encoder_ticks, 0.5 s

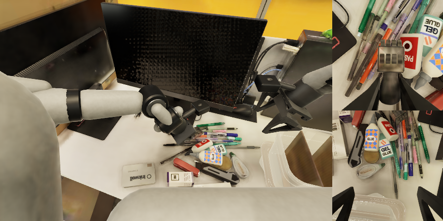R joints -68 95 -72 -131 29 20 -55, 363 -212 192, 5 43 -90, 99 -12 0, 78. L joints -54 43 -76 -119 63 46 11, 395 -17 69, 23 -45 -86, -89 -46 1, 25. Torso joints 560. Base. Camera 61 60 538, 69 0 -72, 0 -100 0
1270,3127,1233,553,2382,2272,1421,78,1433,2535,1179,690,2764,2566,2171,25,560,0,0,2048

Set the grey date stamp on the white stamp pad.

1270,3127,1233,553,2382,2272,1421,78,1396,2707,1136,576,2686,2520,2078,15,560,0,0,2047
